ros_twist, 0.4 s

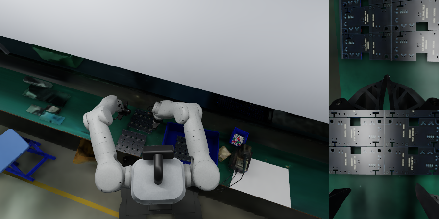R 452 19 50, 6 15 -99, 92 -39 -1, 82. L 543 234 53, 19 -24 -95, -89 37 -28, 5. Camera -125 -15 1321, 48 -2 -88, -3 -100 1

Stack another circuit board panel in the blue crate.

right_twist: {linear: {x: -0.001, y: -0.001, z: -0.003}, angular: {x: 0.00, y: 0.00, z: 0.00}}
right_gripper: {position: 0.082}
left_twist: {linear: {x: 0.002, y: 0.002, z: -0.001}, angular: {x: 0.00, y: 0.00, z: 0.00}}
left_gripper: {position: 0.003}
